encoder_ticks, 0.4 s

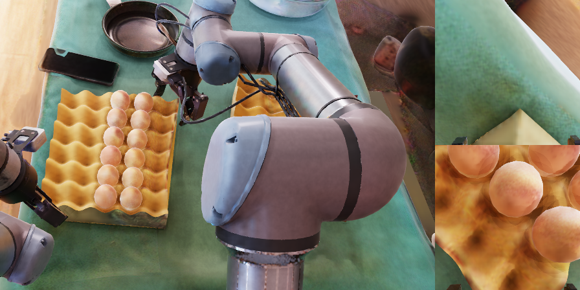R joints 90 -44 69 -112 -79 54, 751 -128 54, -4 18 -98, 82 57 7, 88. L joints 62 -71 126 -162 -103 21, 512 120 46, 16 -33 -93, 77 63 -9, 87. Camera 18 3 909, 58 -21 -79, -12 -98 17
3070,1542,2830,779,1149,2667,88,2759,1241,3476,204,882,2284,87

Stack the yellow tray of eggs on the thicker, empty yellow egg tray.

3069,1546,2830,779,1153,2667,73,2759,1242,3473,206,881,2285,73
